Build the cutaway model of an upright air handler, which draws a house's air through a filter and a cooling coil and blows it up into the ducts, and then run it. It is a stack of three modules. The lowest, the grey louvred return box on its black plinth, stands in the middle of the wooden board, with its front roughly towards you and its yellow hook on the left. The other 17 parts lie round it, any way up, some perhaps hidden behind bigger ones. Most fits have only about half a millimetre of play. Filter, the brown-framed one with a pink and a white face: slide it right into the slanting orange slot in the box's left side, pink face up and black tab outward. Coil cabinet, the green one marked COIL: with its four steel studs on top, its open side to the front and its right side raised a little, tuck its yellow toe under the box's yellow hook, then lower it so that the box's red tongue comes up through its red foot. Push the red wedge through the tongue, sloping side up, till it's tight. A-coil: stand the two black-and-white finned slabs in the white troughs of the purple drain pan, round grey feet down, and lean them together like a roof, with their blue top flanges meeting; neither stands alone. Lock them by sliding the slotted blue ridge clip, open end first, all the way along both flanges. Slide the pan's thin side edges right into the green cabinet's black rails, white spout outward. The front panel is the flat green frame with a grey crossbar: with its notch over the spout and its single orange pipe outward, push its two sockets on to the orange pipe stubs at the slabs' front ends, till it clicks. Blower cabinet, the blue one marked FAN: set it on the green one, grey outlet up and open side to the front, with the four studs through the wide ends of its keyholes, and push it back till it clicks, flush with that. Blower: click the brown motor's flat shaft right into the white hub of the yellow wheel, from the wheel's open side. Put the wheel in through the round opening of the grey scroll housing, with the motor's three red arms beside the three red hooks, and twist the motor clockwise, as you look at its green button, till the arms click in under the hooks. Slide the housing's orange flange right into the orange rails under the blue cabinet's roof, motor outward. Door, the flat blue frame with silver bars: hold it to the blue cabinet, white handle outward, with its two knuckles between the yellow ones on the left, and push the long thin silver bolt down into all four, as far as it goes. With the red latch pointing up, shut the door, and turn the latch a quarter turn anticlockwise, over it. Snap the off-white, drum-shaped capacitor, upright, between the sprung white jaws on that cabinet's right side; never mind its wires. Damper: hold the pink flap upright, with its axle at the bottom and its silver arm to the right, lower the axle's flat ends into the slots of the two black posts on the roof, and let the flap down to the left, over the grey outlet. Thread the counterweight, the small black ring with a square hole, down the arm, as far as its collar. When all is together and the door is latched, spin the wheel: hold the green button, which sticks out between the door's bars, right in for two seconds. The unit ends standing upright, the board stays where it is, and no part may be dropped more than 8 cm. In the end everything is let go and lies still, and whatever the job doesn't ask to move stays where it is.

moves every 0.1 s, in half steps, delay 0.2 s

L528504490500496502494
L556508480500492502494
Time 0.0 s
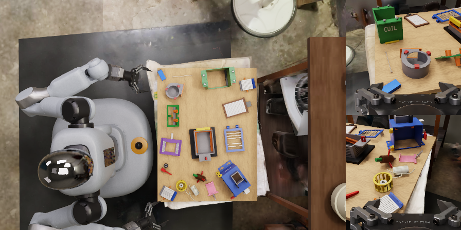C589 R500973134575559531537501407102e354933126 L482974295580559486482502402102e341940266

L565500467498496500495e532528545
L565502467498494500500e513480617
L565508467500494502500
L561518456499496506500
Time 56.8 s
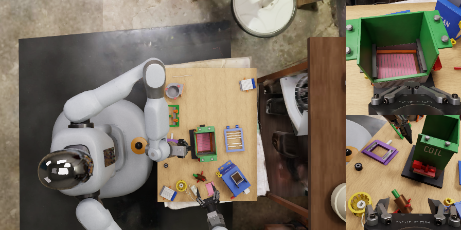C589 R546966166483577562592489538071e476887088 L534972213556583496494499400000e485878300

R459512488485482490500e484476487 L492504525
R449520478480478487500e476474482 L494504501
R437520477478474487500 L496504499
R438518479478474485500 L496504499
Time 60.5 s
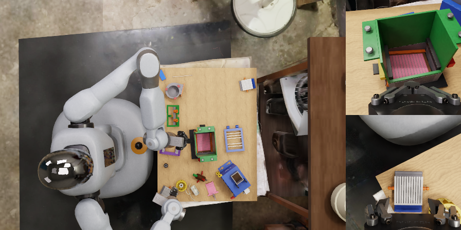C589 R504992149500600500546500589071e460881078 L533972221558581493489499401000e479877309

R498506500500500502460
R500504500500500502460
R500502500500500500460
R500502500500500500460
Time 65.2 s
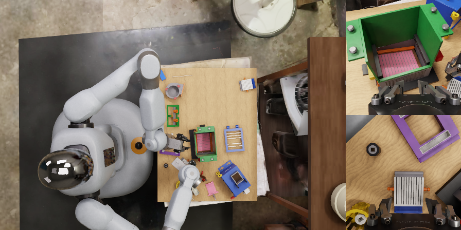C589 R526993184503600496566501575064e494881108 L530974215556582486476500403034e480877308

R505432468 L471522461502526502518e505520495
R503440466 L479516467500520502506
R503442468 L480514469502518502500
R501448468 L482516471502518502500
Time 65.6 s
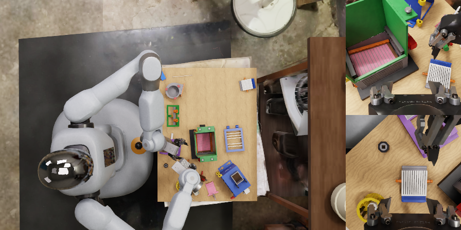C589 R526983180503600496566501575066e491876104 L524978206551582476457500410069e482879306

R504452470 L485514476500516500500
R501460478 L488512484502512500500
R502474488e485468492 L491508491502506502500
R500486498e494468501 L494506487500508500500e502512500
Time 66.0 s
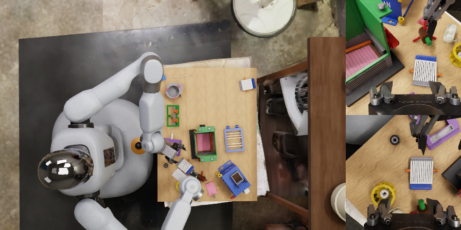C589 R526974173503600496566501575066e486872098 L520981200547583470446500416069e483880304

R501494496 L492508485500510500500e500514500
R498496500 L490508484500508502500
R498496502 L496504487500506500500
R497496504 L498502488500506500500
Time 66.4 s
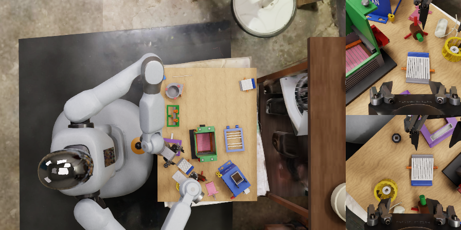C589 R526972172503600497566500575066e484868097 L518983197544584468440501420069e484881303

R498496502e499478506 L496504489500506500500
Re499476506 L497504492500506500500
R500496498 L495506493500506500500
L497506493
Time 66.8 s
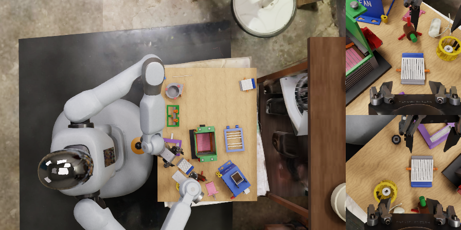C589 R526972172503600497566500575066e484867098 L517983194543584466437500422069e484881302

L498504498
L500502500
hold
hold
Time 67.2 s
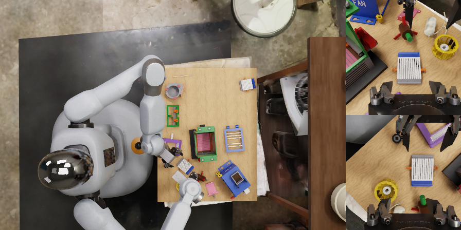C589 R526972172503600497566500575066e484865098 L516984193542584465435500424069e485882301

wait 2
L511516496504502503500
L516528490505502505500
L518528488505500505500
L514524490
L509514493
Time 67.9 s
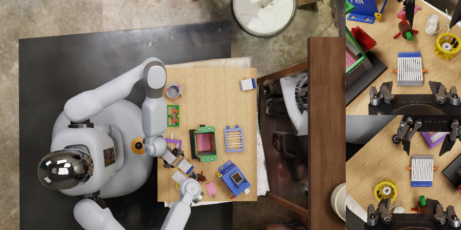C589 R526972172503600497566500575066e484865098 L518987192540585466434501425069e486883299

L505512497
L505512495
L503514494e500522498
L503512494e500524500
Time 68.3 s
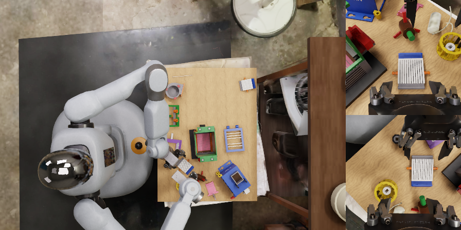C589 R526972172503600497566500575066e484865098 L520990191540586467435501424069e487884296

L505508495
L508506497
L507506495
L501504494500500502460
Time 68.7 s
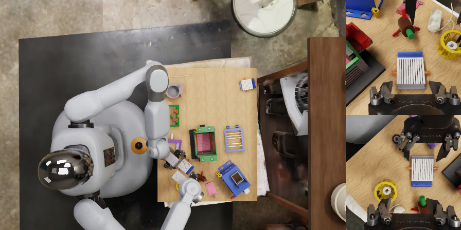C589 R526972172503600497566500575066e484865098 L521993190539586467435501424069e488888296

L500500498502500502460
L500498498500500500460
L500498498500500500460e497508504
L500498498500500500460
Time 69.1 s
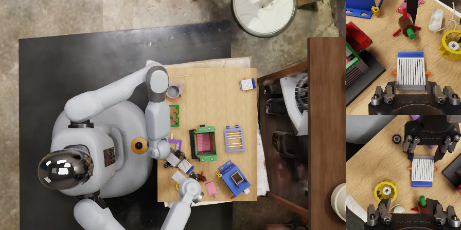C589 R526972172503600497566500575066e484865098 L521993190539586468435501424054e488888295

L500498498500500500460
hold
hold
hold
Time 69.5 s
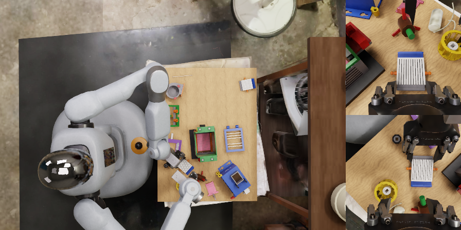C589 R526972172503600497566500575066e484866098 L521993190539586468435501424054e488889296

hold
R495494509511504510505 L500468500498500500490
R487488520523508520505 L498438502496502499490
R501490510516508513500 L500448500
R499492508516508514500 L488456514487504492490e467498558
R487488518523508522500 L471454530475508488490
R499492506516508514500 L472470524481506495490
